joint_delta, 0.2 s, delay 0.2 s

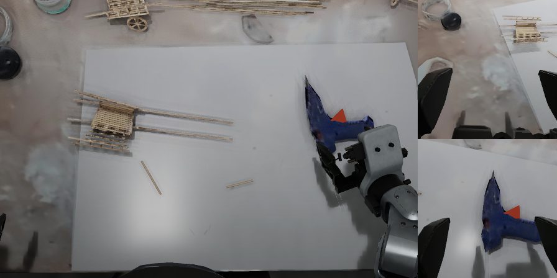R joints -14 -37 -27 -32 16 73 46, 284 -239 118, 72 30 -63, 35 -94 -5, 76. L joints 15 38 77 -50 -14 78 -84, 152 292 182, 78 -25 -57, -28 -96 4, 82. Camera 150 6 876, 16 -4 -99, 4 -100 5

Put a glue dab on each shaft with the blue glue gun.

R440517566562472484453499
